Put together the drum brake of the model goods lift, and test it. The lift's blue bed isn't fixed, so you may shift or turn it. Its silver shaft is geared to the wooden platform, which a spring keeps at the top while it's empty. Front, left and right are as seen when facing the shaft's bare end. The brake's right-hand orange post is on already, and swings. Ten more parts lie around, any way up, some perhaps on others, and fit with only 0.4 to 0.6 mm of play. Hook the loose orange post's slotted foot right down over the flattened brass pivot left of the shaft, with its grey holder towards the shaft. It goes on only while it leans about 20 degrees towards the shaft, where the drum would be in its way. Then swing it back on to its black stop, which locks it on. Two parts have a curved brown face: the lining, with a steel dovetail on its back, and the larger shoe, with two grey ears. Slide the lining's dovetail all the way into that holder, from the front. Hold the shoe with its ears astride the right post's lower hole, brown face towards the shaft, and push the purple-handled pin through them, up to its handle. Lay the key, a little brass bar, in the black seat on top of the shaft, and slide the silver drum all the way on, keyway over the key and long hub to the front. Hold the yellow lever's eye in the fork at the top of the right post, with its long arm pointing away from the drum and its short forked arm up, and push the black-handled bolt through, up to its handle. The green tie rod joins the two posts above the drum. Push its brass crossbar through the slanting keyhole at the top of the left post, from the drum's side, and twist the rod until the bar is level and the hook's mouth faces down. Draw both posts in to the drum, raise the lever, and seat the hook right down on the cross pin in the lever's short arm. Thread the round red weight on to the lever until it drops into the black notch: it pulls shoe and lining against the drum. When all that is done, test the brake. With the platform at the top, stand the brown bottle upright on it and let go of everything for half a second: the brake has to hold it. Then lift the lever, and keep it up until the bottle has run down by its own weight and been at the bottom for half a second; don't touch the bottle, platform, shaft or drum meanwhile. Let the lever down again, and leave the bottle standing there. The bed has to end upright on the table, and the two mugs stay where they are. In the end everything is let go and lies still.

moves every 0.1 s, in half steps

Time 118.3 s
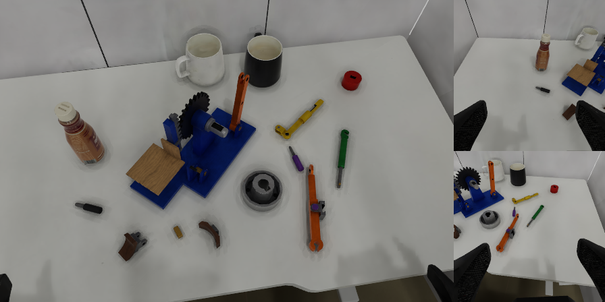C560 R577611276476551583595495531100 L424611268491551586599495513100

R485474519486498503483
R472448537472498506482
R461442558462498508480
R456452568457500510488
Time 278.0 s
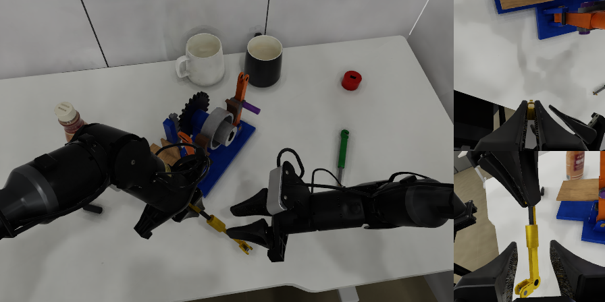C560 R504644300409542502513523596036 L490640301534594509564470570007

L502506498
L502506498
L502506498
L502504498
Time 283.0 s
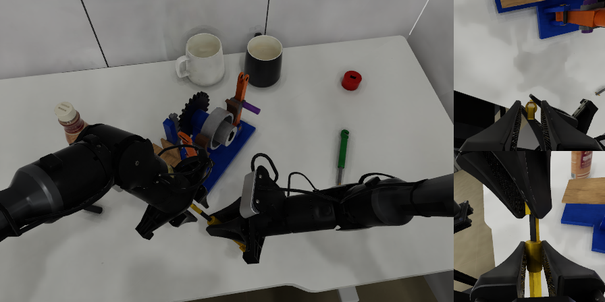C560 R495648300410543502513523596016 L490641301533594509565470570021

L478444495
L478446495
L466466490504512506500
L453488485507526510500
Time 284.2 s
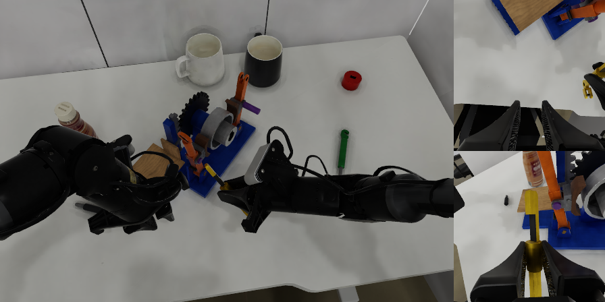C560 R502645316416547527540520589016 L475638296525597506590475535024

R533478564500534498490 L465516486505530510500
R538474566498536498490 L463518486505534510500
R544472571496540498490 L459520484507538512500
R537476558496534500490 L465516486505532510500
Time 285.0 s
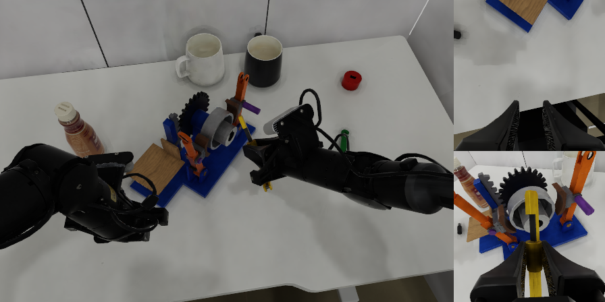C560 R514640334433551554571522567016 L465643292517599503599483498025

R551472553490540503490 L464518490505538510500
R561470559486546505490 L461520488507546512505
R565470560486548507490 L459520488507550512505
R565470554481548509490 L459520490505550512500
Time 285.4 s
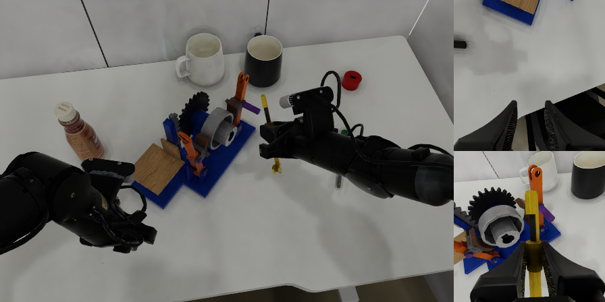C560 R522637341445554563583526550016 L460645290512599502597488478030

R563472548481548511490 L459520490505552512500
R560472541479546513490 L461518490503552510500
R556474537477544515490 L462518492503552510500
R550474533477542515490 L464518494503550510500
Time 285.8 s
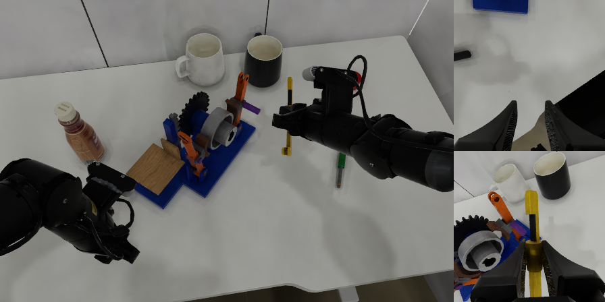C560 R532634348460560569591537520016 L454648289507600500585494448030

R545474528475540517490 L464516494503550510500
R537476526473538521490 L466516496501550510506
R531476524473538523490 L466516498501552510506
R521478523473534525490 L468516500499552510505
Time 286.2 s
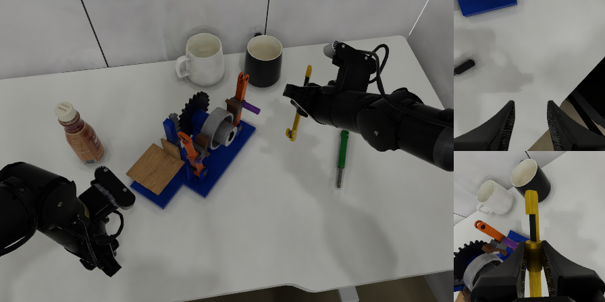C560 R537630352468566568588548495016 L449650290502600500568498427036

R515482525471532524490 L468516502499552510500
R505486526469528526490 L470516506497552510500
R497488526466526530490 L469518508497552510500
R486488531466522532490 L471518512497552510500
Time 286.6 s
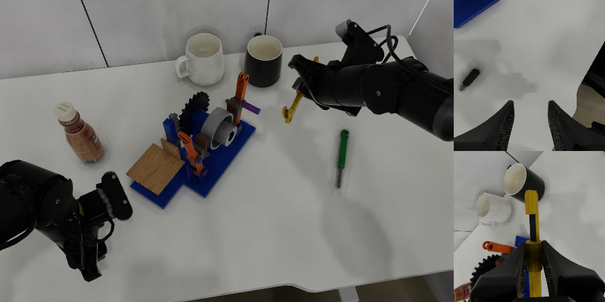C560 R537627356468572562577558473016 L445652291498600499544500410037

R478488535466520532490 L475514517497552510500
R468488542466516534490 L477512525498552508505
R459490548466514536490 L478510533498552508505
R453496555468510536490 L480510541500550508500
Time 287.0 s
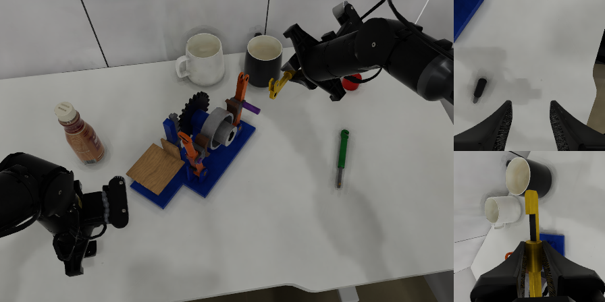C560 R531626364459575552562564456016 L442653295494600498517499402042

R451502561470506536490 L481510545500546508500
R461504548476502527490 L486508535500536506500
R463514548479500525490 L488506537500532504500
R465520550481500523490 L488506539500530504500
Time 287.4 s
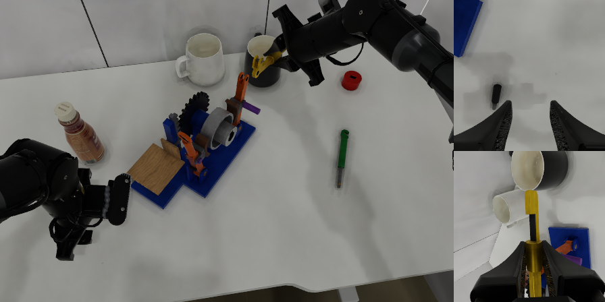C560 R523628374449574543551567446016 L440654302491600499497499400042

R467522552483500523490 L488506541500528504500
R474520541485500517490 L490506534500524504500
R487510521489500511490 L490508534500522504500
R496500506494500506490 L490508536500520504500
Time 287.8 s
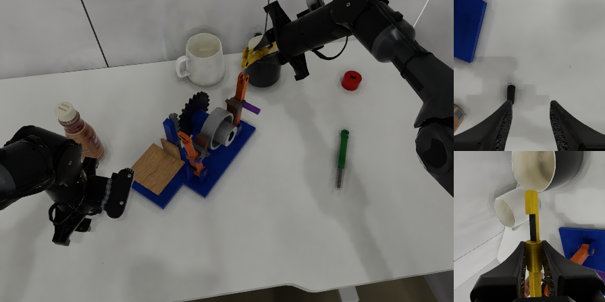C560 R519632380443572538545567441016 L440655307489599500484499401042

R502494500 L490508536500518502500
R502492500 L492506530500514502500
R502492500 L493504524502512502500
R502494498 L493504520502510502500
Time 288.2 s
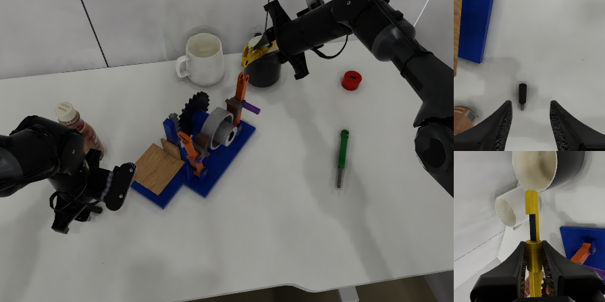C560 R518632380442572538545567441016 L439656312489599501477499403042

R502496498 L493504520500510502500
L493506520500510502500
L493506520500510502500
L493504512500506502500
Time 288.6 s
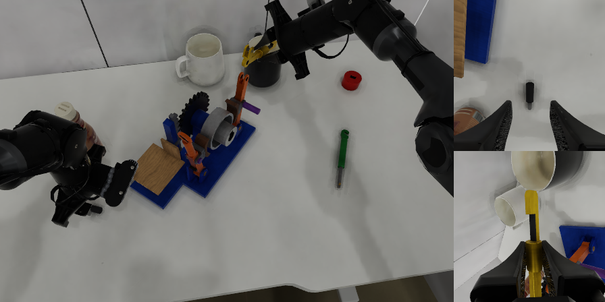C560 R519631380442572538545567440016 L439657315488599502472499404042

L494502508
L494502504
L494502502
L494504502
L496502502
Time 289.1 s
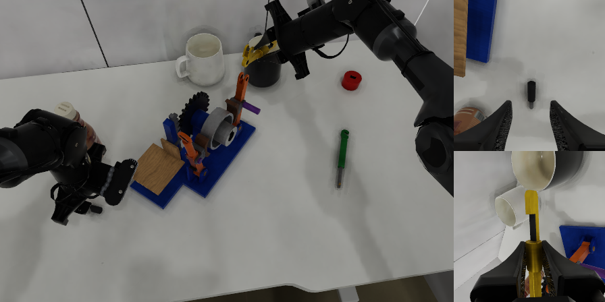C560 R519631380442572538545567440016 L439657315488599502471499404042

L496502502
hold
hold
hold
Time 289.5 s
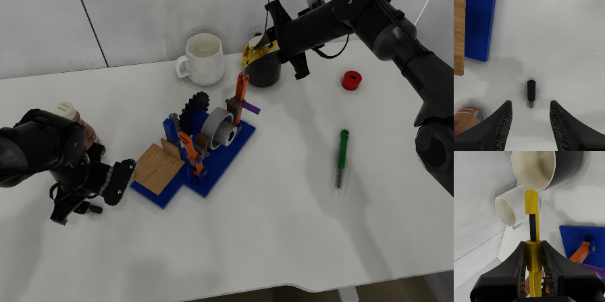C560 R519631380442572538545567440016 L438657316488599502471498404042

hold
L498522500
L496540502
L494544500
L494544494
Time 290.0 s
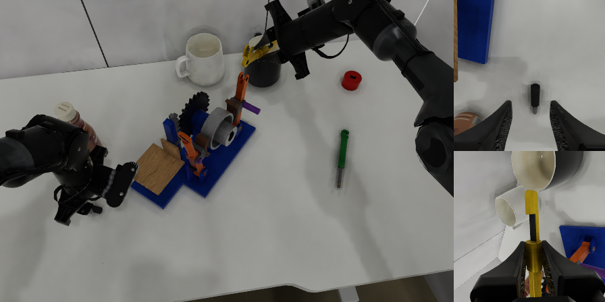C560 R519631380442572538545567440016 L438662317488599503470500405042

L494538492
L494534492
L494530492
L496526492
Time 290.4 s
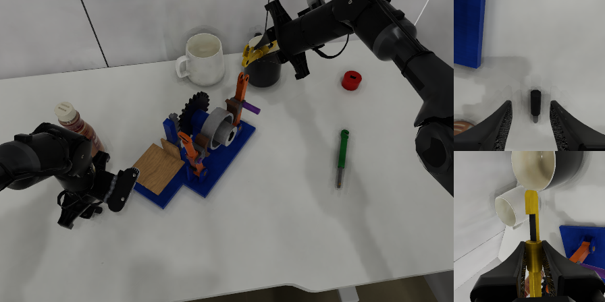C560 R519631380442572538545567440016 L437666317488599503469500405042

L497520490
L497518490
L497520490
L497522490
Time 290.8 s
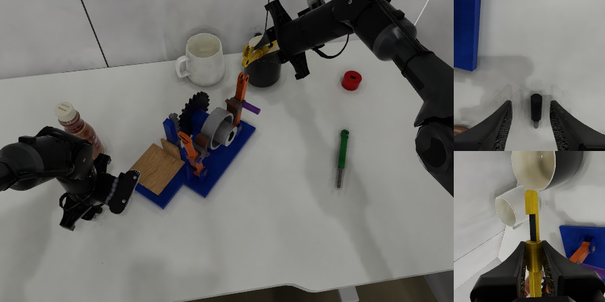C560 R519631380442572538545567440016 L437669317488599504469500405042

L497518490
L497510490
L497506490
L497504490
L499506488
L499506488
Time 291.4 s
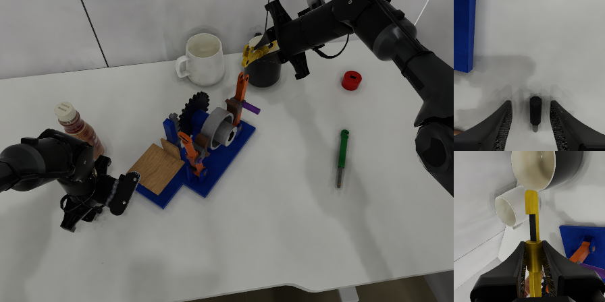C560 R519631380442572538545567440016 L437670317488599503470499405042

L498504492
L498502496
hold
hold
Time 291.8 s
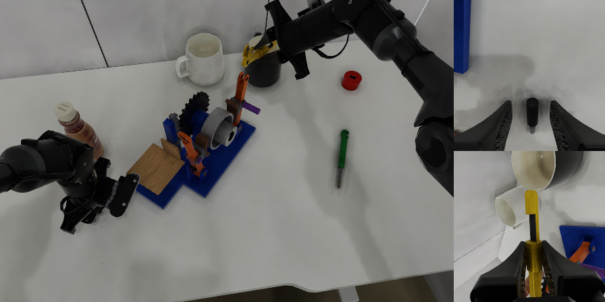C560 R519631380442572538545567440016 L437671316488599503470499404042

L500500498500500502460
L500500498500500502460
L500500500500500500474
L500500500500500500490
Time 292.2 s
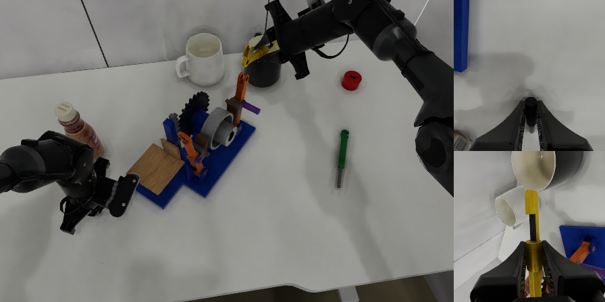C560 R519631380442572538545567440016 L436671316487599503471499404012

L500500500500500500490
L502500500500500500490
L502482500
L502464500
L502448502
L504438504502502498490
L506454504
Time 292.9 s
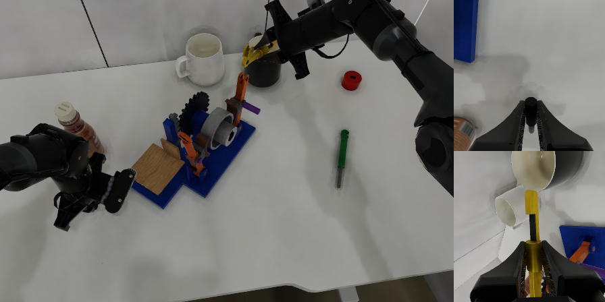C560 R519631380442572538545567440016 L436665316486599503471499404012

L506472504
L506484504
L506488504
L506488506
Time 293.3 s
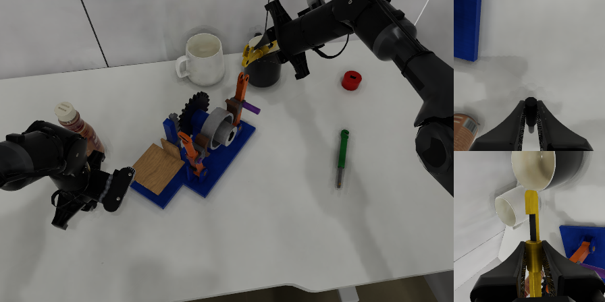C560 R519631380442572538545567440016 L436663316487599503470499405012

L506488506
L504490504
L502494502
hold
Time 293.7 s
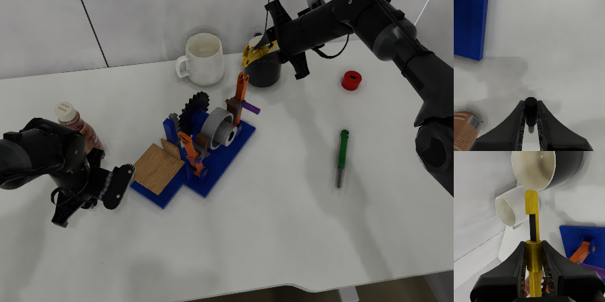C560 R519631380442572538545567440016 L436662316487599503470499404012

hold
hold
R500506498 L515478517510502501490
R498514498 L530456532520504501490
R496520496 L542440544528508502490
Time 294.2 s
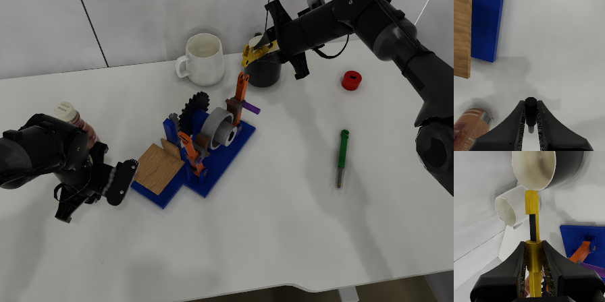C560 R519632380442572538544567440016 L440658319488599509469505405012

R498518498 L544436546530508502490
R498514498 L544436546530506500490
R498510498 L546436545532506500490
R498510498 L530456532522504499490
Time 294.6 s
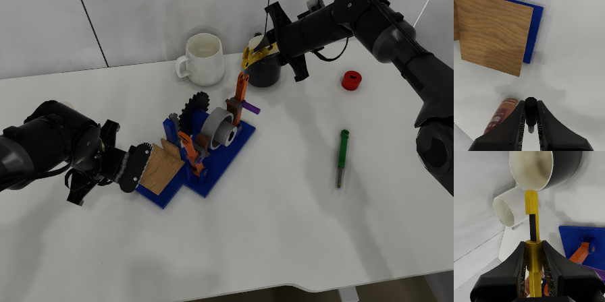C560 R519633380442572538544567440016 L447648326489596524465519408012

R498510498 L532456530522504499490
R496508498 L540450534524504497490
R498506498 L552438541530506496490
R498504500 L538452532522504497490
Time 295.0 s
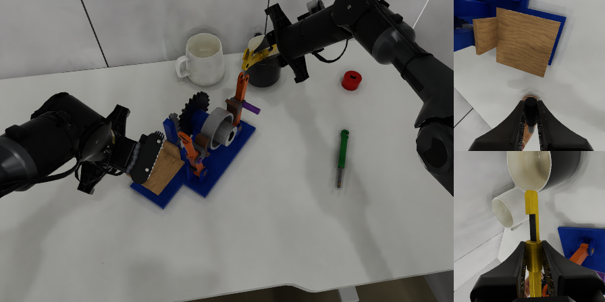C560 R519633380442572538544567440016 L452641330490594534464528411012

L540452532522504495490
L546448533524506493490
L558436535529506492490
L543452528522504493490
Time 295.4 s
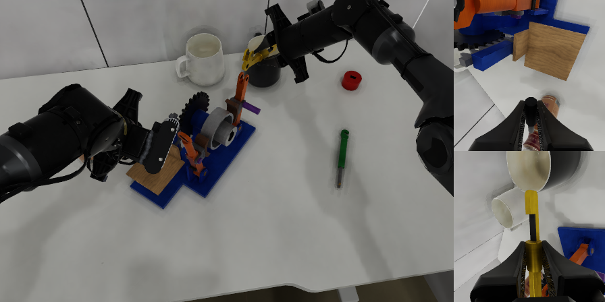C560 R519634380442572538544567440016 L460632334494589545462540417012

L546452529522504493490
L552448529522504493490
L566438534527506489490
L549456527520504493490
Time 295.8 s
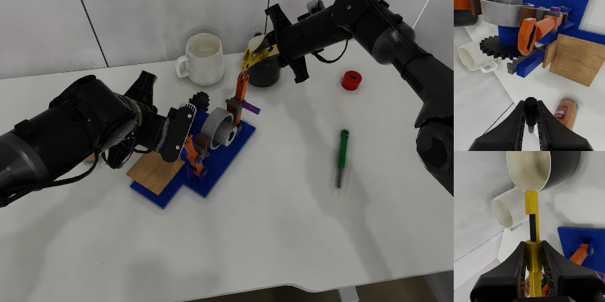C560 R519634380442572538544567440016 L468624338499584555462550422012

L551462525518506493490
L559460527521506491490
L574454530523506489490
L557466525517506491490
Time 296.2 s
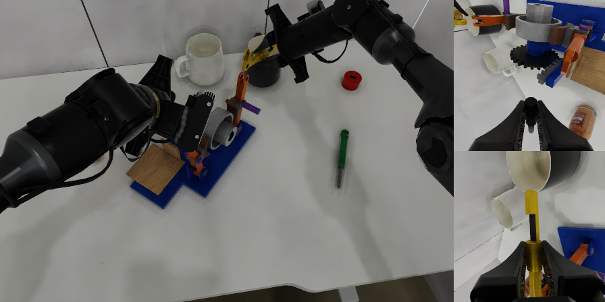C560 R519634380442572538544567440016 L477617341503578562463559428012

L561472525517506491490
L569474528517506491490
L584470531519506489490
L563478523515506491490
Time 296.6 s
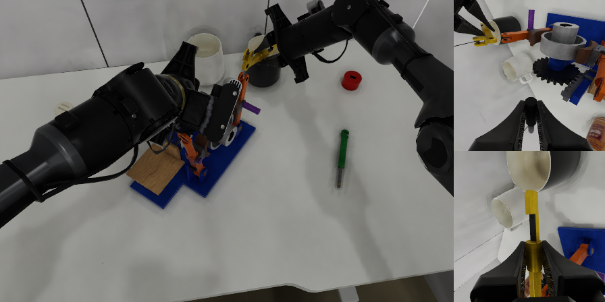C560 R519634380442572538544567440016 L487613345508573568464565434012

L565486522512506493490
L575490526512506493490
L591492529515506491490
L597504529513506491490
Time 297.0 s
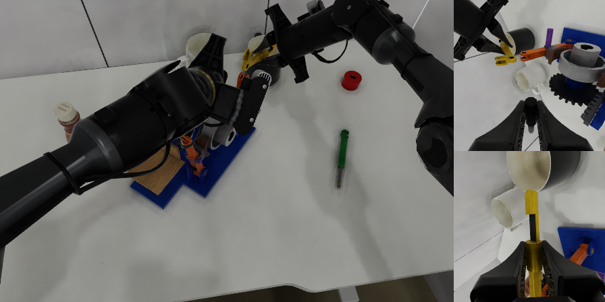C560 R519634380442572538544567440016 L498611348512569571465570438012

L595514529510506493490
L595520529510508493490
L589532527508508494490
L587542525506506494490
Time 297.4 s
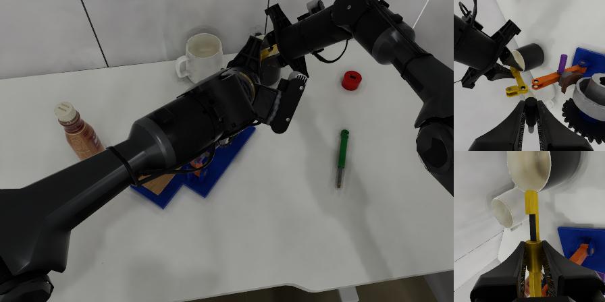C560 R519633380442572538544567440016 L511616352516567573465573441012

L583548525506506496490
L559532515504504496490
L549534513504506498490
L545532513504504498490
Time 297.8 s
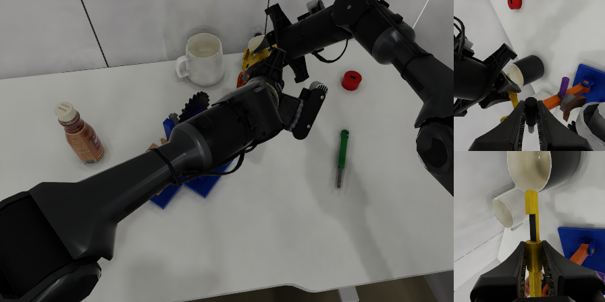C560 R519633380442572538544567440016 L519623355516567573464573442012

L545534513504504498490
L543534510
L538528508
L532520508504504498490
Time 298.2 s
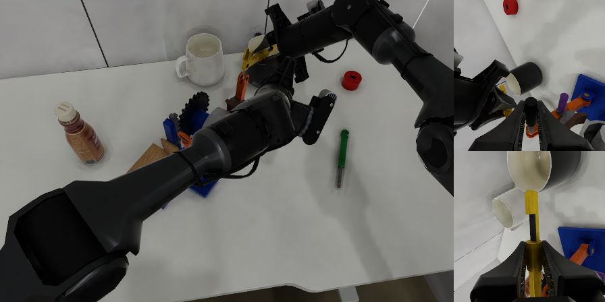C560 R519633380442572538544567440016 L524629356516567573463572442012

L526512505504504498490
L514506509504504496490
L505502510504504496490
L499500514
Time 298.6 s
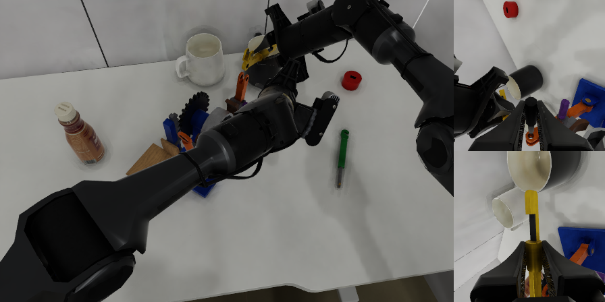C560 R519633380442572538544567440016 L526630357517566573463573442012

L493502516
L489504515
L493502512
L500500508
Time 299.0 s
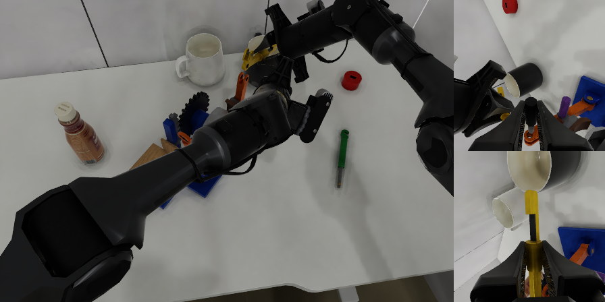C560 R519633380442572538544567440016 L524631359517566573463573442012

L504496504
L504496502
L504496502
L504496502
L504498502
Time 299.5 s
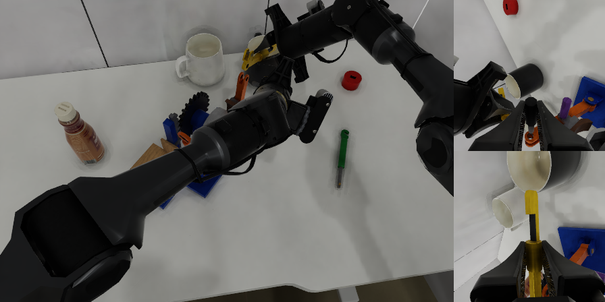C560 R519633380442572538544567440016 L524631359518566573463573443012

L502498502
hold
hold
hold
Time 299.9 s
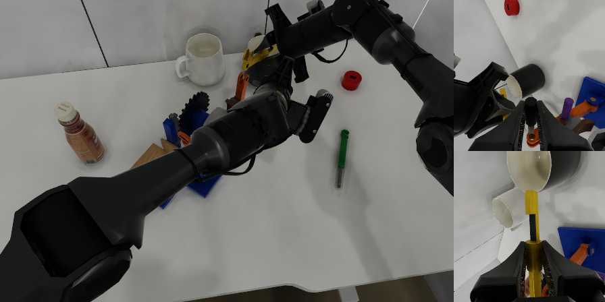C560 R519633380442572538544567440016 L524631359519565573462574444012

R500504498
R498506498
R498510498500498498490
R496514496
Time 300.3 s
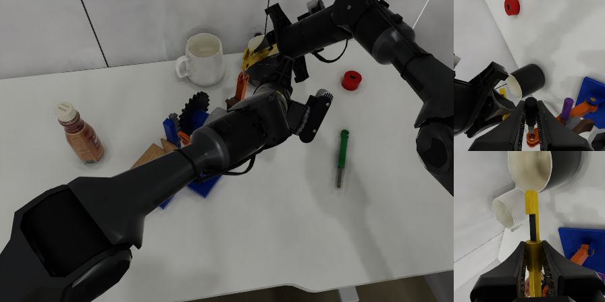C560 R519634380442572538544567441016 L524631359519565573463574444012

R496512494
R498510494
R498510496
R500510496
R500508496
R500508496
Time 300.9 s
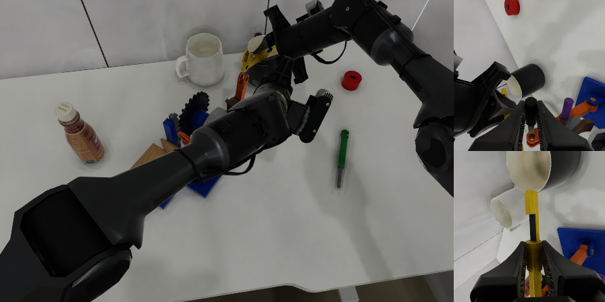C560 R519634380442572538545567441016 L524631359519565573463574444012

R498506496
R498504498
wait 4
R500502500
R500504498
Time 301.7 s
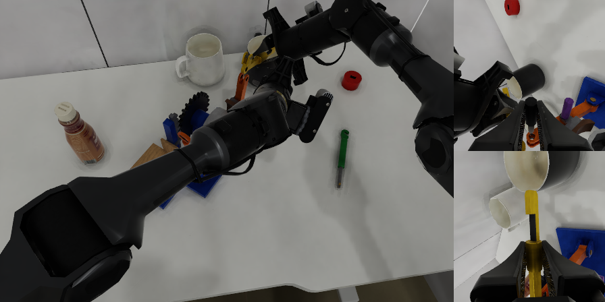C560 R519635379442573538545567441016 L524631359519565573463574444012

R500506498
R498506498
R498502500498500500490
R498502498
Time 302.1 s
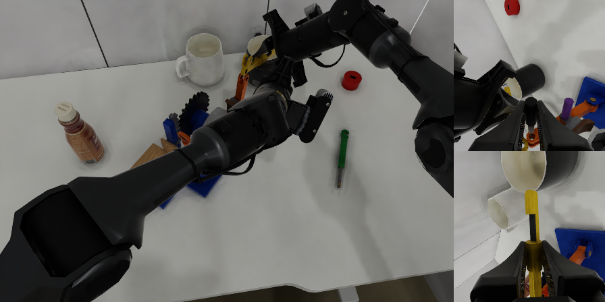C560 R518636379442573537545566441016 L524631359519565573463574444012

R498504498
R498504498
R498504498
R500504498
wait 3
R500508498500498500509 L496500504500500500509
R500514498 L492500506
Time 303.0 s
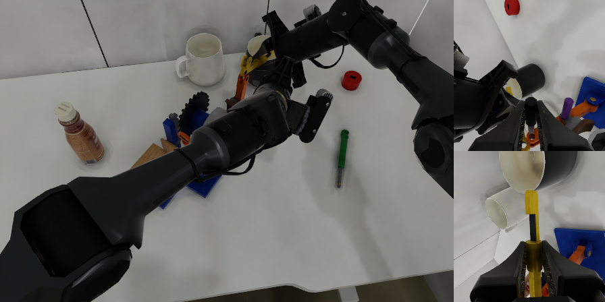C560 R518637379442573537546566440017 L524631359519565573463574444012

R500514498 L492500506
R500516500 L490500505
R498518500 L490500507
R500516500500498498500 L492500506
